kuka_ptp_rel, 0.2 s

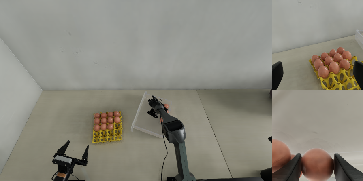R joints 15 136 -103 -35 45 -107, 538 -257 31, 42 -34 -84, 60 80 -2, 43. L joints -9 1 0 -21 10 28, 182 254 215, 97 -21 -12, -22 -97 -13, 99. Camera -49 -26 968, 63 -4 -78, -3 -100 3

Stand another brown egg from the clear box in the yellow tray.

R: PTP_REL {A1 -0.01, A2 0.06, A3 0.08, A4 -0.19, A5 -0.22, A6 0.30}
R: GRIP(37.2)
L: GRIP(98.8)
